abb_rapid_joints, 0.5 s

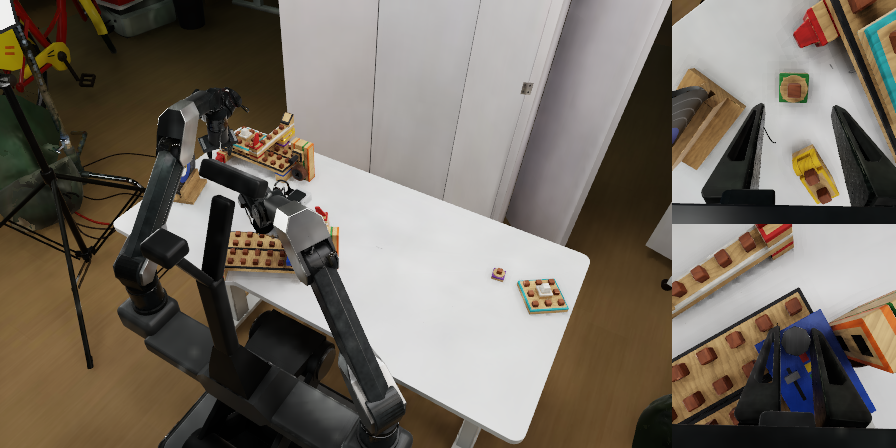R joints 63 139 -115 47 -35 60, 303 59 93, 66 -2 -75, -4 -100 -1, 21. L joints 13 147 -135 66 14 -45, 469 478 79, 18 29 -94, 86 -52 1, 54. Camera -457 -517 1042, 61 38 -69, 53 -85 0
T_ROB_R: MoveAbsJ [63.1,138.7,-114.6,47.2,-34.9,60.2], vmax, fine, tool0;
T_ROB_R: g_MoveTo 21.2;
T_ROB_L: MoveAbsJ [12.5,146.5,-135.1,66.1,14.4,-44.5], vmax, fine, tool0;
T_ROB_L: g_MoveTo 54.2;

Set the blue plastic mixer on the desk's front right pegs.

T_ROB_R: MoveAbsJ [63.1,139.2,-114.3,47.5,-34.4,60.3], vmax, fine, tool0;
T_ROB_R: g_MoveTo 0.0;
T_ROB_L: g_MoveTo 54.3;
